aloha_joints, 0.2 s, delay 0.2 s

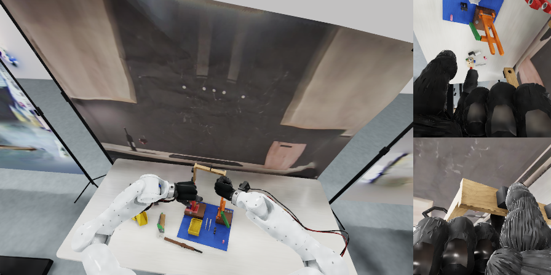R joints -26 -27 36 -126 -100 -38 -1, 488 -111 436, 80 -15 -58, -24 -97 -8, 18, tips -2 -125 182, -7 -162 181, -4 -125 121, 9 -127 110, 20 -126 101. L joints 27 -42 -49 -118 5 -23 -56, 362 34 421, -31 -28 -91, 62 -79 3, 25, tips 3 123 185, -2 165 184, 1 125 124, 13 124 111, 23 124 101. Camera -57 -39 1274, 71 3 -71, 5 -100 1
[0.476, -0.734, -0.850, -2.066, 0.079, -0.398, -0.986, 0.26, 0.003, 0.123, 0.185, -0.002, 0.165, 0.184, 0.001, 0.125, 0.124, 0.013, 0.124, 0.111, 0.023, 0.124, 0.101, -0.456, -0.471, 0.632, -2.191, -1.738, -0.665, -0.015, 0.19, -0.002, -0.125, 0.182, -0.007, -0.162, 0.181, -0.004, -0.125, 0.121, 0.009, -0.127, 0.110, 0.020, -0.126, 0.101]

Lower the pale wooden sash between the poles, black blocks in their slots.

[0.476, -0.734, -0.850, -2.066, 0.079, -0.398, -0.986, 0.30, 0.003, 0.123, 0.185, -0.002, 0.165, 0.183, 0.001, 0.125, 0.124, 0.013, 0.124, 0.111, 0.023, 0.124, 0.101, -0.437, -0.463, 0.622, -2.214, -1.762, -0.707, -0.033, 0.00, -0.002, -0.125, 0.182, -0.007, -0.162, 0.181, -0.004, -0.125, 0.121, 0.009, -0.127, 0.110, 0.020, -0.126, 0.100]
